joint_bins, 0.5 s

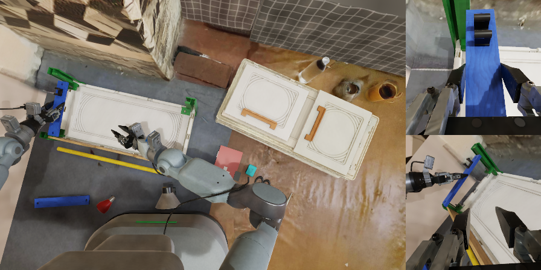R joints -35 63 -50 85 75 4 0, 409 170 222, 45 82 -36, 57 -57 -60, 35. L joints 54 -30 9 -70 -62 7 11, 534 457 162, 72 -18 -67, -18 -98 6, 44. Camera 303 -199 1137, 9 2 -100, 0 -100 -2

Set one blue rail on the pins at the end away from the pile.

128 128 128 128 128 128 128 89 118 128 134 137 140 135 133 0
